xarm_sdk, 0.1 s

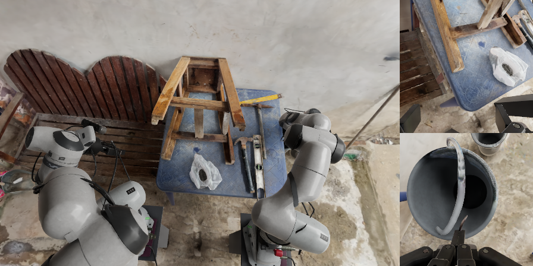R 646 -588 -59, 16 -2 -99, -86 -50 -12, 2. L 274 380 360, 28 -49 -83, -42 -83 35, 88. Camera -90 3 1292, 45 2 -89, 8 -100 2
right.set_servo_cartesian([646.5, -587.7, -58.6, -172.9, -5.7, -60.4])
right.set_gripper_position(15)
left.set_servo_cartesian([274.2, 380.1, 360.3, 156.8, -26.0, -16.2])
left.set_gripper_position(850)

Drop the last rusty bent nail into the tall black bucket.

right.set_servo_cartesian([651.1, -602.6, -93.6, -170.1, -7.8, -60.7])
right.set_gripper_position(0)
left.set_servo_cartesian([274.2, 380.0, 360.3, 156.8, -26.0, -16.2])
